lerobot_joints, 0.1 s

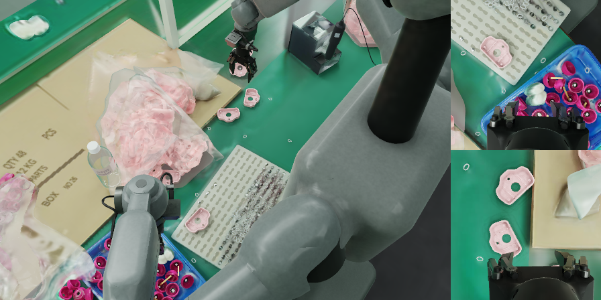R joints 44 60 -134 68 55 -2 -42, 550 -346 79, 1 0 -100, 100 7 1, 74. L joints -3 -15 60 -120 21 1 72, 313 308 133, 0 0 -100, -70 71 0, 58. Camera -13 417 1108, 33 -39 -86, -77 -64 0
{"right_j1.pos": 43.9, "right_j2.pos": 60.3, "right_j3.pos": -133.7, "right_j4.pos": 68.0, "right_j5.pos": 55.3, "right_j6.pos": -2.0, "right_j7.pos": -42.1, "right_grip.pos": 83, "left_j1.pos": -3.4, "left_j2.pos": -14.6, "left_j3.pos": 60.2, "left_j4.pos": -119.5, "left_j5.pos": 21.4, "left_j6.pos": 1.4, "left_j7.pos": 71.8, "left_grip.pos": 65}

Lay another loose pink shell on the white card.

{"right_j1.pos": 46.8, "right_j2.pos": 59.4, "right_j3.pos": -136.2, "right_j4.pos": 74.0, "right_j5.pos": 48.8, "right_j6.pos": 2.6, "right_j7.pos": -39.3, "right_grip.pos": 83, "left_j1.pos": -3.4, "left_j2.pos": -14.6, "left_j3.pos": 60.2, "left_j4.pos": -119.5, "left_j5.pos": 21.4, "left_j6.pos": 1.4, "left_j7.pos": 71.8, "left_grip.pos": 66}
